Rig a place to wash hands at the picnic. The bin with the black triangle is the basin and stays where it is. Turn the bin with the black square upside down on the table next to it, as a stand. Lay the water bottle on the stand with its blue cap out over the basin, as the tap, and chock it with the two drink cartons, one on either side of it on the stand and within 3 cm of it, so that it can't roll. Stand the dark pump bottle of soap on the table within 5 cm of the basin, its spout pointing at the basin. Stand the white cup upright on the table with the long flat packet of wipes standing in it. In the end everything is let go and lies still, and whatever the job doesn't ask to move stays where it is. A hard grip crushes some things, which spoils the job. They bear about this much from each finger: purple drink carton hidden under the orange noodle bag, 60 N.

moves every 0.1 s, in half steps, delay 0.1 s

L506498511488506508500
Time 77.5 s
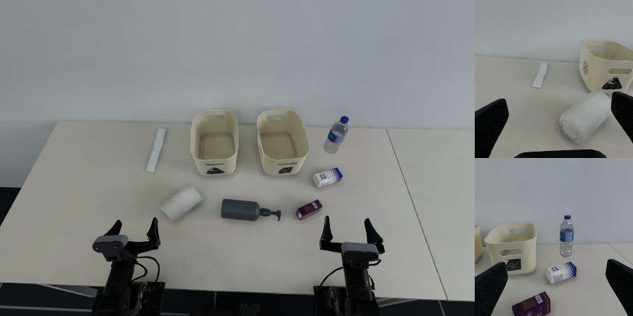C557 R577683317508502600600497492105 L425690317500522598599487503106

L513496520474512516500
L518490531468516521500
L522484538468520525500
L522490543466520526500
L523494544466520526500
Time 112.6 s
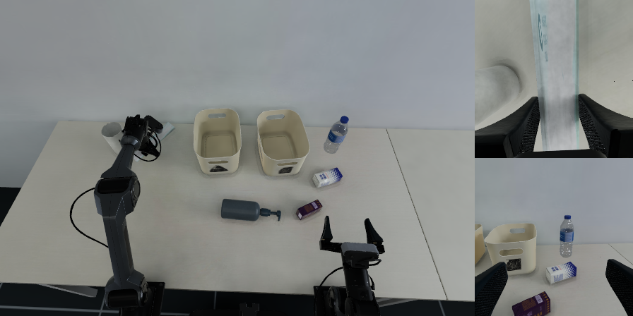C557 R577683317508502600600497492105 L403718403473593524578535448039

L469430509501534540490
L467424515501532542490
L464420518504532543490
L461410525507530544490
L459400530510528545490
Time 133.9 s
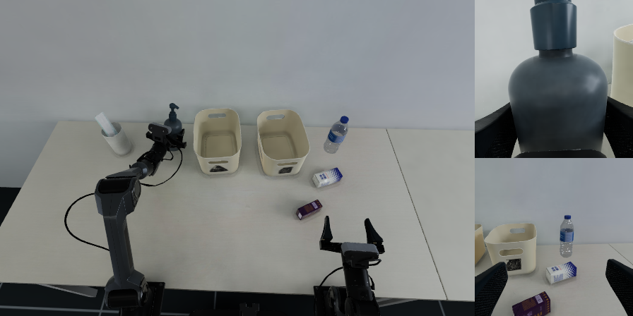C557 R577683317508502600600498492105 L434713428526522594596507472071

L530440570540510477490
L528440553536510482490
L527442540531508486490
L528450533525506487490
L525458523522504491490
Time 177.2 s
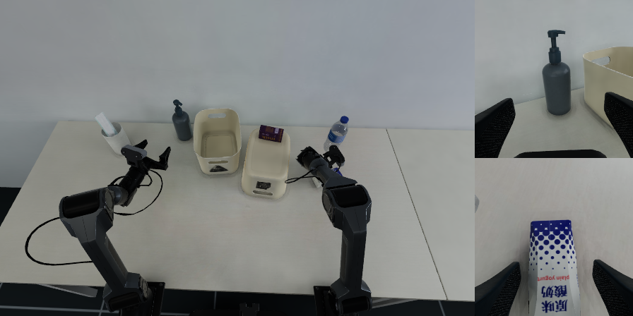C557 R590731378555582515529498404076 L425699395533511594594500467092

R503518510
R505518509
R505518509
R502514508
R499510507
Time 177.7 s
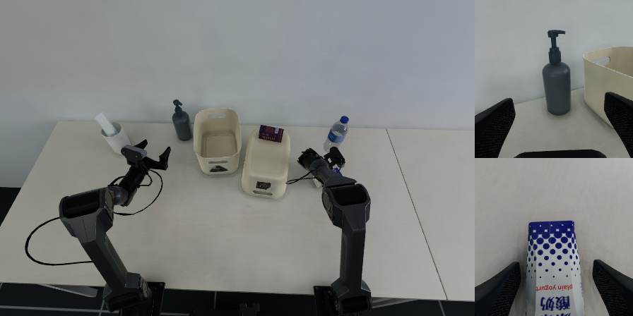C557 R592734378555582515529498404076 L425699395533511594594500467092

R497506506
R497504506503498501460
R496502505503498501460
R496502505503498501460
R497502504501498502460
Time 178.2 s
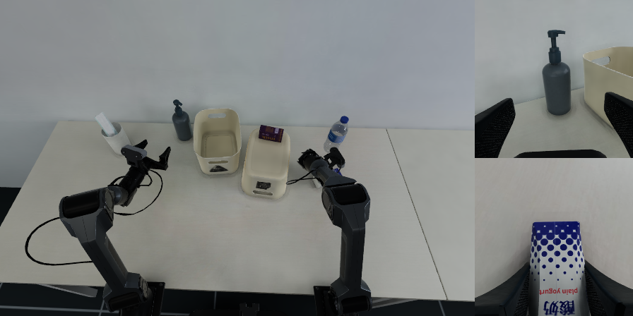C557 R592735379556582516529499404046 L425699395533511594594500467092

R497502504501498502460
R496502502501498502460
R498502501501498502460
hold
hold
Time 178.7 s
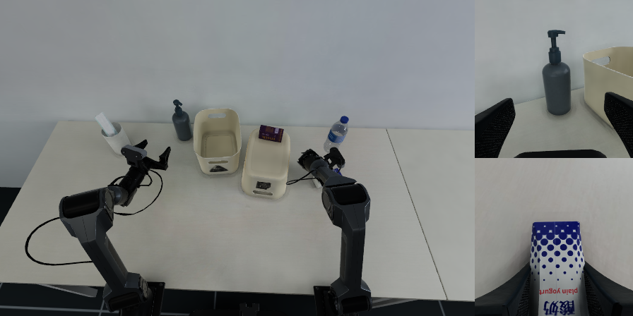C557 R592735379555582516530499405045 L425699395533511594594500467092

hold
hold
R498470501
R498440501498496501490
R488424506494482501490
R479410515490470503490
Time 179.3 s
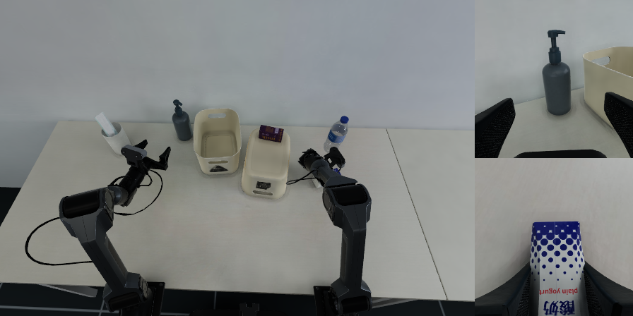C557 R591733379553583516532498405045 L425699395533511594594500467092

R472414524490460503490
R467422528491454505490
R465430525493452504490
R464434526493452504490
R462432526496452502490
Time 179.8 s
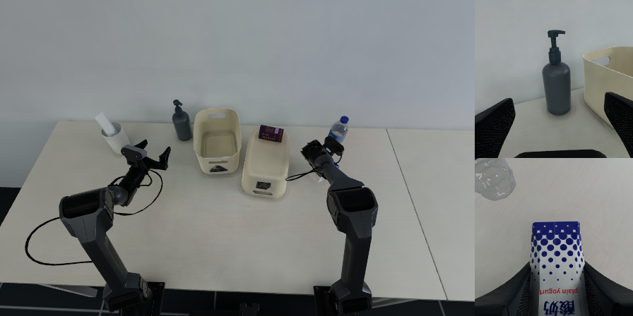C557 R585723381543587522560491420045 L425699395533511594594500467092

R462430526496452502490
R461428525498450501490
R461426525501450502490
R459424521503448501490
R457420522504448503490
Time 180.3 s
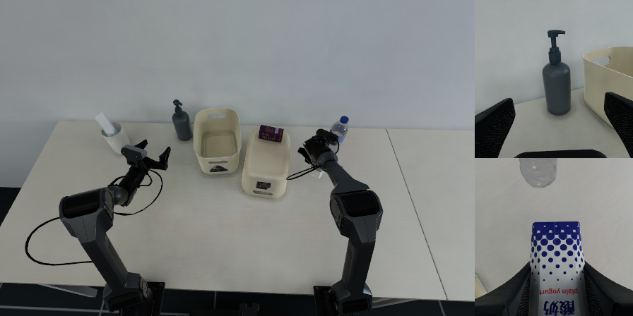C557 R579716384534590528580488442045 L425699395533511594594500467092

R457414518505448502490
R455410514505448502490
R456408507506450503490
R456406502506450503490
R456406493506450503490
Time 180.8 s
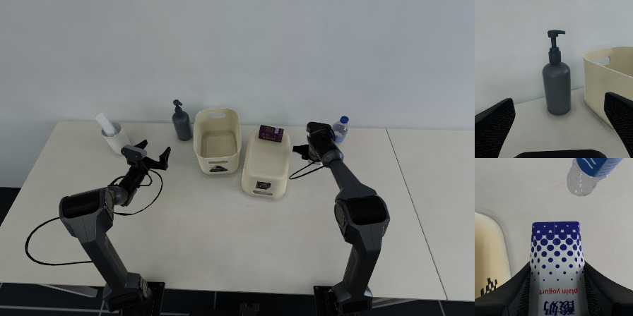C557 R571706385520591536596490473045 L425699395533511594594500467092

R457408491506450503490
R457412486507450505490
R456416484507450505490
R453422484508450507490
R449426484508450507490
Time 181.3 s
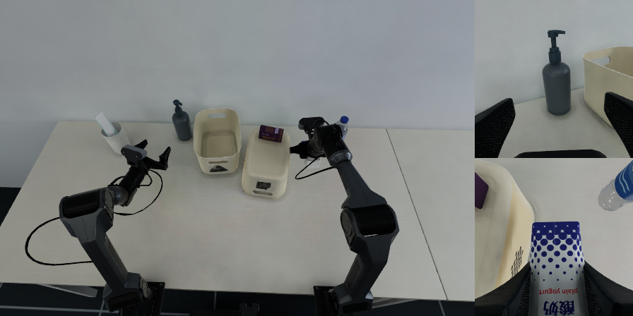C557 R563695382503592539600494507045 L425699395533511594594500467092

R447432485511450508490
R445436486511450508490
R443442486511450508490
R442448487511450508490
R441452490511450508490
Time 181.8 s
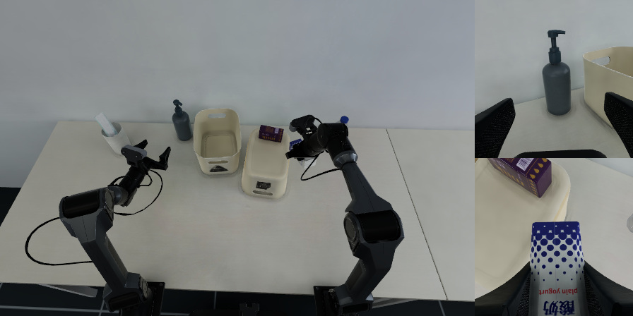C557 R552689378483591537591499542045 L425699395533511594594500467092

R440454493512450510490
R438458494514450509490
R436466495514448511490
R435472496514448511490
R433476496514448511490
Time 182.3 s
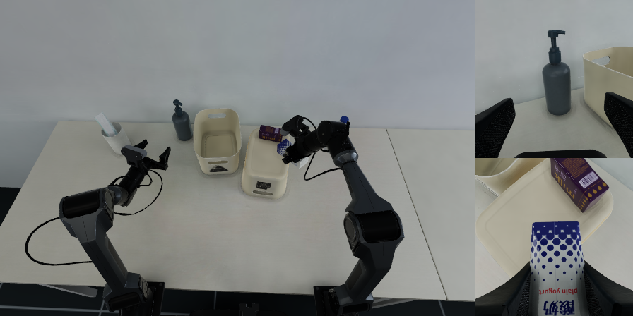C557 R543687376468589533574501567045 L425699395533511594594500467092

R431480497514448511490
R432482499514448511490
R429486498515448512490
R431488497515448512490
R437500496513454511490
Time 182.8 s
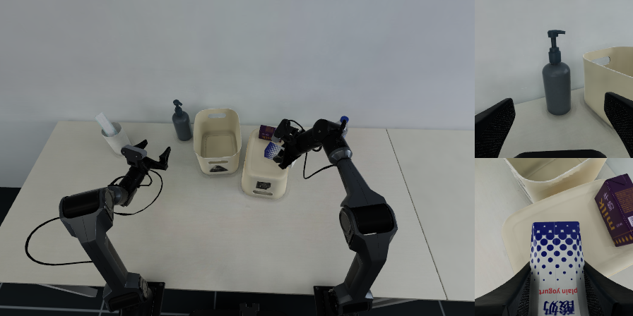C557 R533690376453585525549501587045 L425699395533511594594500467092

R446506496509462509490
R456508498506468508490
R467498497505478506490
R476494497505484506490
R481490498505490504490
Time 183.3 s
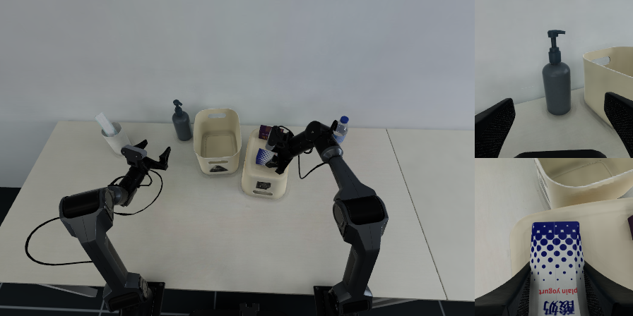C557 R527696376447583516530501595045 L425699395533511594594500467092

R481492498503494505490
R483496498503496505490
R484496499503496505490
R484496499505496504490
R486500498502496504490
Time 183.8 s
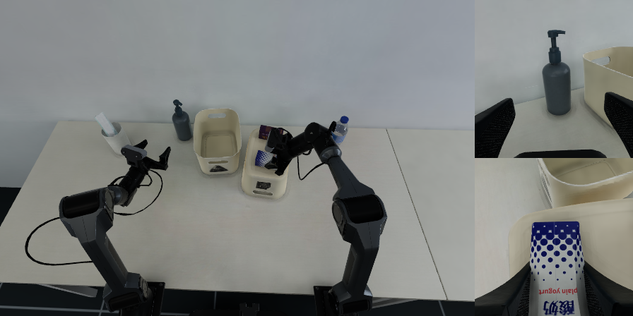C557 R526698376446582516528500596045 L425699395533511594594500467092

R486498498
R487498497
R487498497
R487498497
R487498496
R487498496
R487498497
R489498497
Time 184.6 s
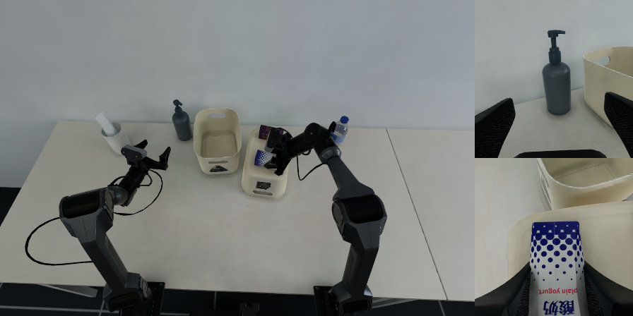C557 R526698376445582516528500596045 L425699395533511594594500467092

R494498497
R496498497
R496498497
R497498499
hold
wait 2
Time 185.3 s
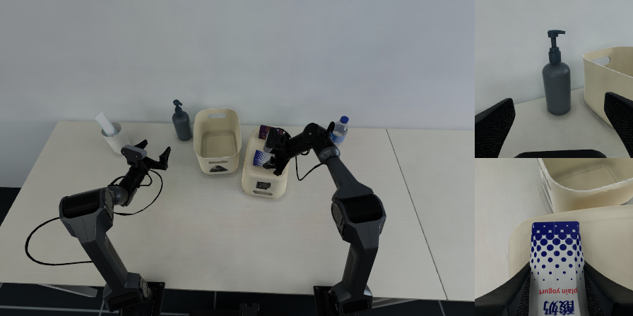C557 R525698376444582516527500596045 L425699395533511594594500467092

hold
R500498500500500500523
R500498500500500500523
R502498499500500500519
R504496500
R505496502
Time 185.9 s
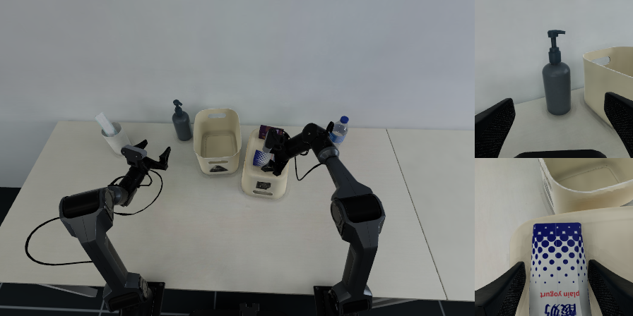C557 R524699376444582515527500596066 L425699395533511594594500467092

R503496501
R503496501
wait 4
R508476498503500501500
R513456495503502501500
R524426494509506504500
R532406492515512508500
R542416507518526509500
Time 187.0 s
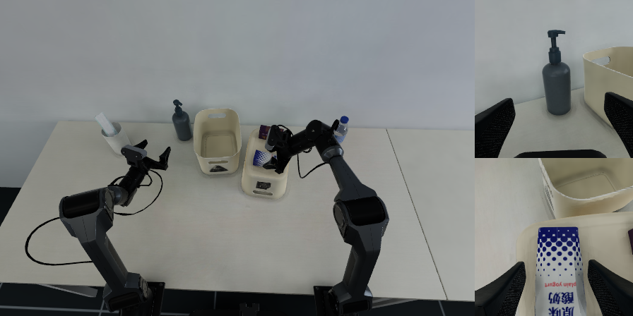C557 R526691375443580518527498596066 L425699395533511594594500467092

R549434520515538508500
R551466534511546508508
R556482543508552507508
R560492546507552505510
R564496546506552503506
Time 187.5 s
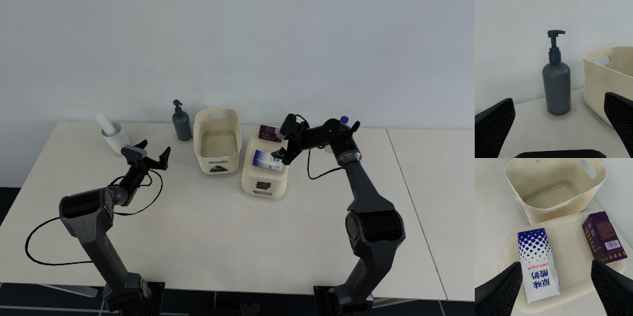C557 R535679380447574541553491584076 L425699395533511594594500467092

R569500546508552503509
R573502546509552504507
R577504544511552503510
R580504542513552503507
R585506542514552502500
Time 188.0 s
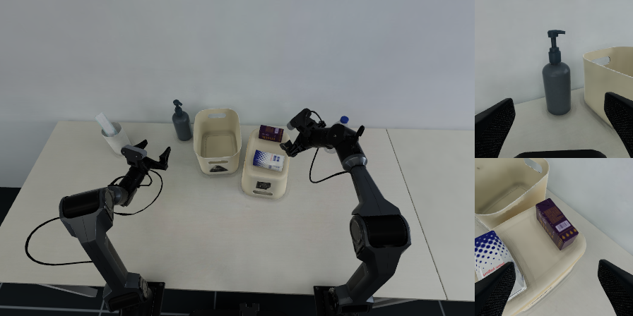C557 R546680388461571558576489564089 L425699395533511594594500467092

R588506540517552502500
R594512537518550500500
R596516534520548499500
R574512525514534497500
R574516520516530496500
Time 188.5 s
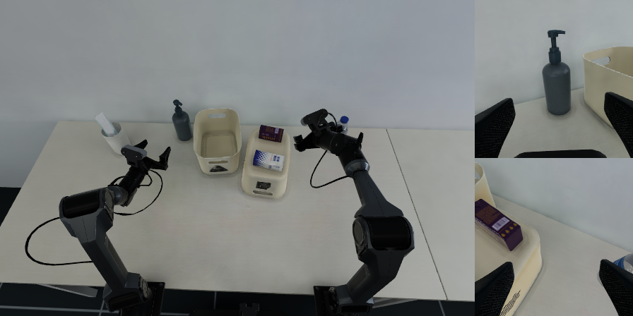C557 R562683395482565574593485535091 L425699395533511594594500467092

R578522520517528494500
R580528519519530493500
R584536519520526490500
R582544519520522490500
R583550518521520489500
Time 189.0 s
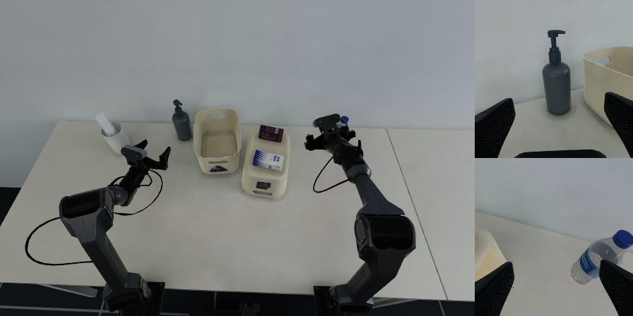C557 R577687399500557582597479515091 L425699395533511594594500467092

R582556514524514490500
R578558511527510491500
R556546509523504497500
R547544505526498502500
R544540502528496506500
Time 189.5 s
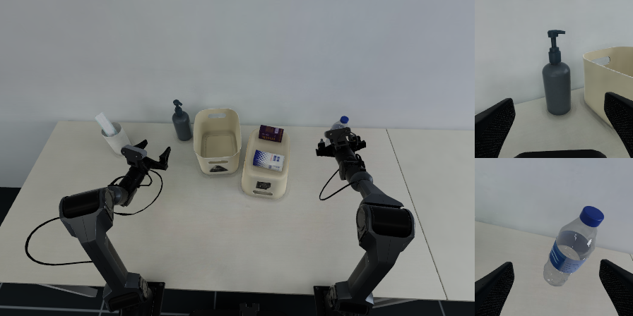C557 R592698401510545589596473502091 L425699395533511594594500467092

R531530500523494506500
R524528494524490512500
R518526491526490516500
R513524491524490517500
R510522488524488519500
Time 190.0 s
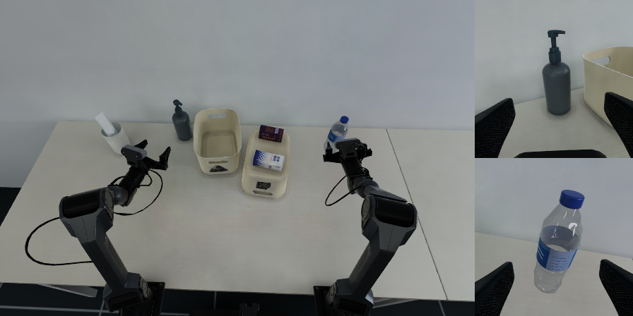C557 R599704401505530595598479501091 L425699395533511594594500467092

R507518487523488522500
R504514487523486522500
R502512495522488520500
R497508504521488519500
R496506509521490519500
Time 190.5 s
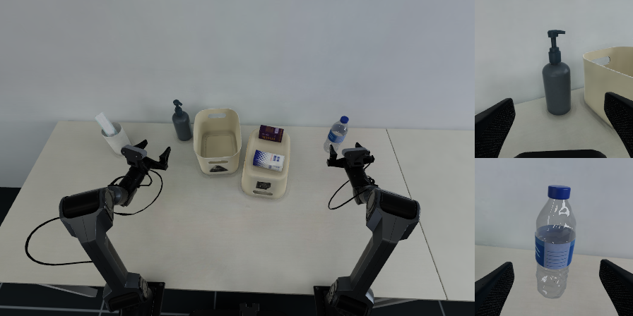C557 R602707399497516599600493504091 L425699395533511594594500467092

R497500513520490517500
R497496508514494511500
R497494504510496506500
R497496499505496502500
R497496499
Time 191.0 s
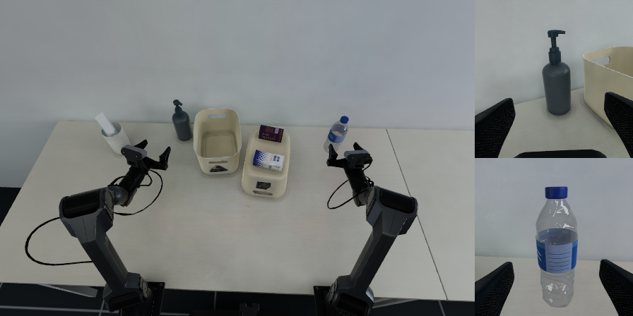C557 R602708401493507599600500507091 L425699395533511594594500467092

hold
hold
hold
hold
hold
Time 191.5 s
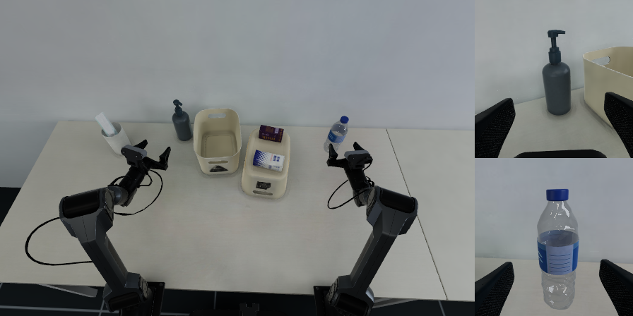C557 R601707401492506599600500508091 L425699395533511594594500467092

hold
hold
R501498529505500502500
R504496552510500502500
R502496551510500502500
R495498547507500501500
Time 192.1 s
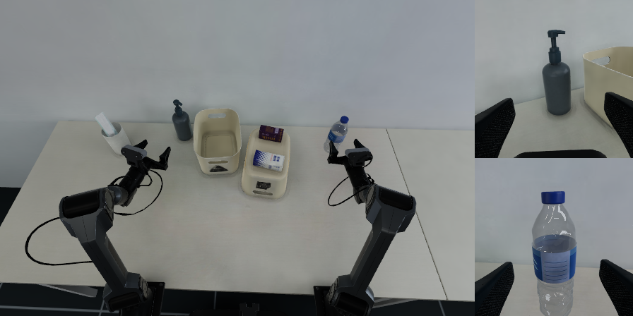C557 R603707407491501600600500509091 L425699395533511594594500467092

R493500542
R494500541
R494502532
R496504527
R494506523
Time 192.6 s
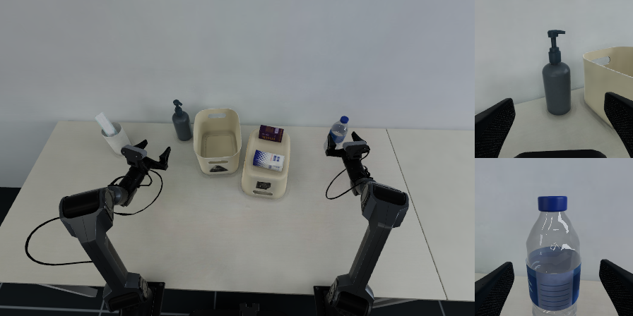C557 R602706414491499600600499509091 L425699395533511594594500467092

R495506521
R495504521
R495504521
R495502521
R495504516
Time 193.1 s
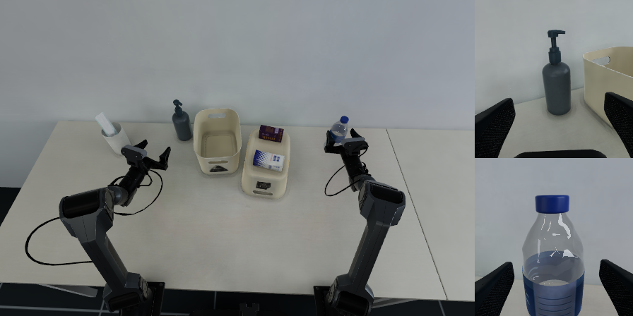C557 R602707418491499600600499509091 L425699395533511594594500467092

R496504509
R496504505
R496504505499502503460
R496504505499502503460
R496504502498502501460
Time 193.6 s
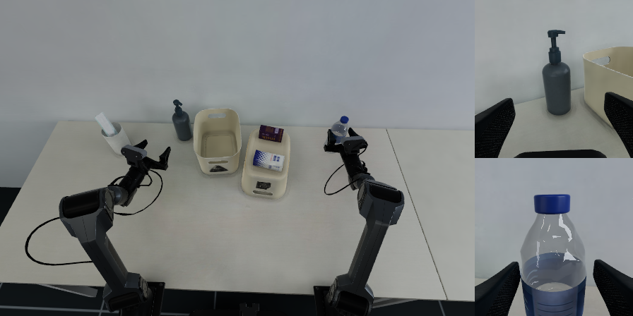C557 R602707419491499600600500509070 L425699395533511594594500467092

R496502502498500501460
R496502502498500501460
R496502502498500501460
R496502500
R497502499
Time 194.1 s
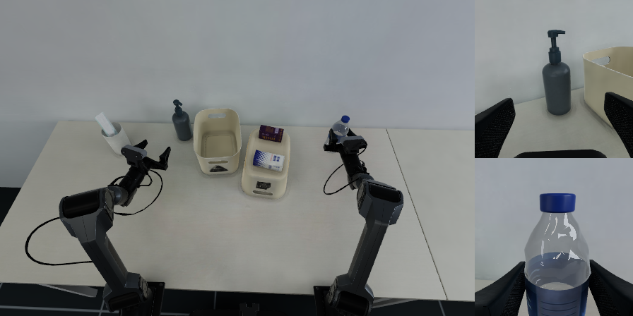C557 R602707419492499600600500508062 L425699395533511594594500467092

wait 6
R498470501499500498490
R496438502
R473418518496500484490
R451398536498500470490
R435394545499498460490
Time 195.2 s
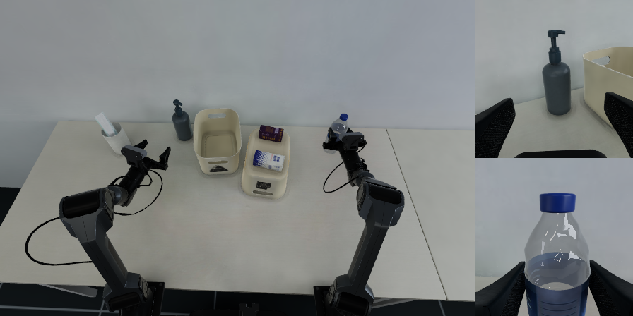C557 R598704421492509599600497508062 L425699395533511594594500467092

R429396546502496456490
R446412535504498464490
R450416530505498466490
R448416529505498466490
R453416527506498468490
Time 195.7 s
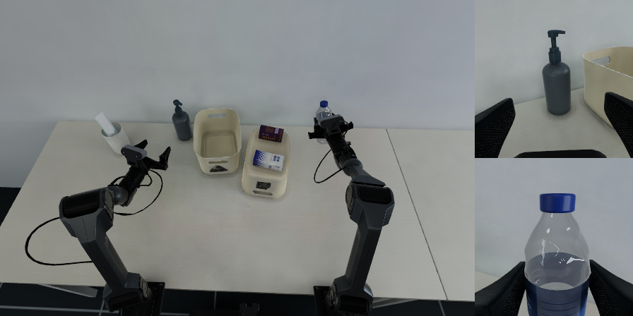C557 R584697428491519598596476514062 L425699395533511594594500467092

R446410521508496467490
R436406520507494465490
R441406517508494467490
R430398513506492463490
R421390509506490459490
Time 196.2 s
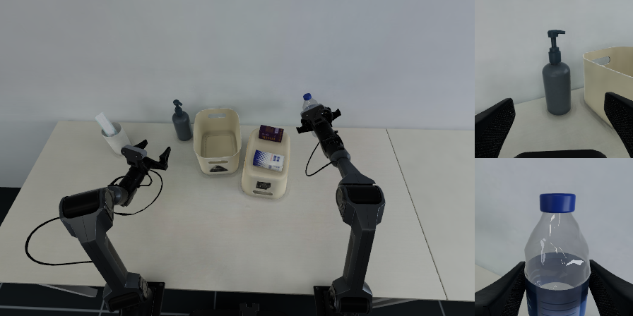C557 R569690432492528596587455521062 L425699395533511594594500467092

R413386502503490453490
R406382497504488451490
R411390490503490453490
R421400482502490456490
R440414484504494464490
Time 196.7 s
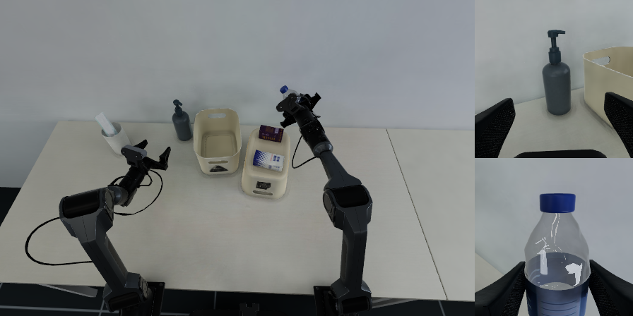C557 R549678431494538592568434532062 L425699395533511594594500467092

R442424478501494468490
R442428474500494469490
R443436473500492469490
R438448467497492468490
R434458464493490470490
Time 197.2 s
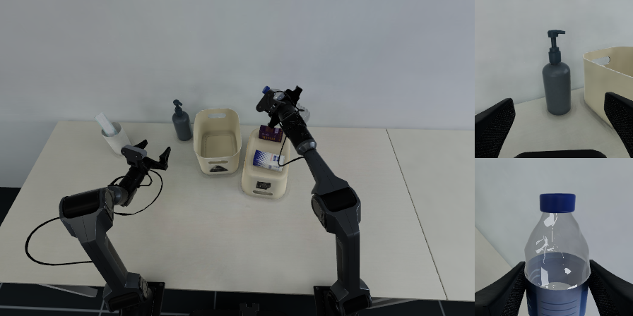C557 R536672425498546589553425540062 L425699395533511594594500467092

R438466462492492472490
R440476459491490473490
R441484456489492474490
R442488453489492474490
R446494452489492474490
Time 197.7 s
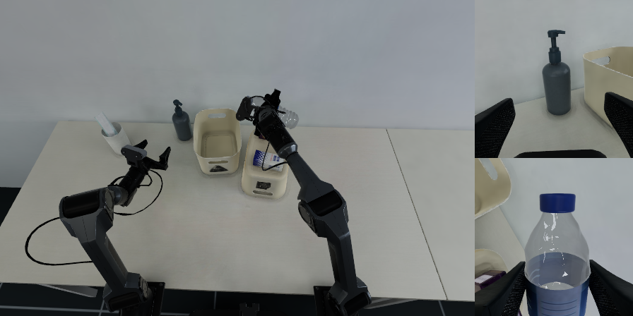C557 R522674415502557582538424552062 L425699395533511594594500467092

R449500450487492475490
R455504451487492475490
R474494471494494483490
R482504473494496483490
R482516473493498481490
